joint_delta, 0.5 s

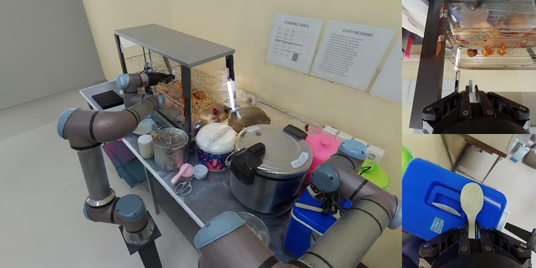R joints 90 -74 77 -92 -95 -123, 607 -199 307, -1 -8 -100, -83 -55 5, 24. L joints 136 -79 95 -182 -129 10, 496 782 529, 98 11 -19, -11 99 0, 18. Camera -53 -297 1062, 45 64 -63, 82 -58 0

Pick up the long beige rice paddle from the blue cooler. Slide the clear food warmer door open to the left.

R499490481530500499476 L529536452522480509499
